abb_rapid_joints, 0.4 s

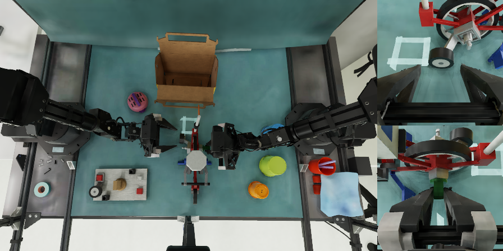R joints 17 5 47 92 -11 -78, -75 -77 52, 1 63 -78, 100 -2 0, 11. L joints -8 15 56 -11 -40 5, -35 58 37, -1 -85 -53, -100 1 0, 54. Camera -152 -1 784, 21 0 -98, 0 -100 0
T_ROB_R: MoveAbsJ [17.1,5.2,46.8,91.5,-11.2,-77.8], vmax, fine, tool0;
T_ROB_R: g_MoveTo 11.3;
T_ROB_L: MoveAbsJ [-7.9,15.2,55.6,-10.7,-39.7,4.5], vmax, fine, tool0;
T_ROB_L: g_MoveTo 54.3;

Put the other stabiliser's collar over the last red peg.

T_ROB_R: g_MoveTo 0.0;
T_ROB_L: MoveAbsJ [-7.2,19.2,51.8,-9.4,-40.1,4.0], vmax, fine, tool0;
T_ROB_L: g_MoveTo 53.5;
